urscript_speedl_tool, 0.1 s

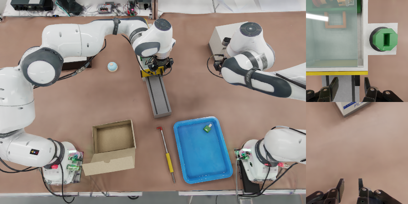R 359 836 471, 10 99 6, 95 -7 -31, 27. L 30 912 533, -1 100 -1, 98 1 21, 46. Camera 1053, -1 94 35, 100 1 0

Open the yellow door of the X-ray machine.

speedl(in_tool([0.062, 0.054, -0.029, 0.06, -0.15, 0.58]), a=5) # right
rq_move(176) # right
speedl(in_tool([0.000, 0.000, 0.000, 0.00, 0.00, 0.00]), a=5) # left
rq_move(115) # left
